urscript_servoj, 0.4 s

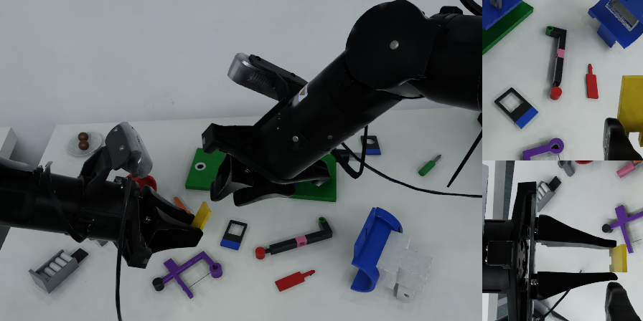R joints 42 97 -77 32 48 14, 266 49 214, 9 62 -78, 19 -78 -60, 23. L joints -3 87 -40 -73 56 106, 260 104 153, 19 -78 -59, -90 -39 22, 21. Camera -12 20 547, 69 4 -72, 0 -100 -5
servoj([0.7343, 1.6909, -1.3366, 0.5666, 0.8361, 0.2510]) # right
rq_move(197) # right
servoj([-0.0538, 1.5243, -0.6909, -1.2665, 0.9757, 1.8553]) # left
rq_move(200) # left

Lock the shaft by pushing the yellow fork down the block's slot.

servoj([0.7497, 1.7253, -1.3137, 0.5957, 0.7703, 0.2270]) # right
rq_move(196) # right
servoj([-0.0533, 1.5243, -0.6922, -1.2665, 0.9757, 1.8553]) # left
rq_move(229) # left
